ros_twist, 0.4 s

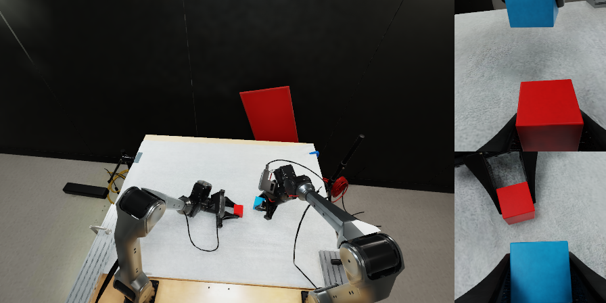R 305 -101 88, 12 52 -84, 97 -23 0, 37. L 301 -13 15, 1 -93 -36, -100 -1 -2, 37. Camera -121 18 880, 65 2 -76, 6 -100 3

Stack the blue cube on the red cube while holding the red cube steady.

right_twist: {linear: {x: 0.009, y: 0.024, z: -0.005}, angular: {x: 0.00, y: 0.00, z: 0.34}}
right_gripper: {position: 0.025}
left_twist: {linear: {x: 0.000, y: 0.000, z: 0.000}, angular: {x: 0.00, y: 0.00, z: 0.00}}
left_gripper: {position: 0.025}
